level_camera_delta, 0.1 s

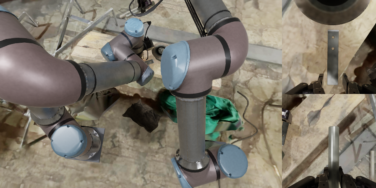R 15 710 691, 0 100 0, -53 0 85, 23. L -17 857 443, 0 100 -1, 33 -1 -94, 42. Camera 1030, 1 95 31, 100 -2 0

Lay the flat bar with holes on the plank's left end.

R500500500500500500477 L505501502501500500492
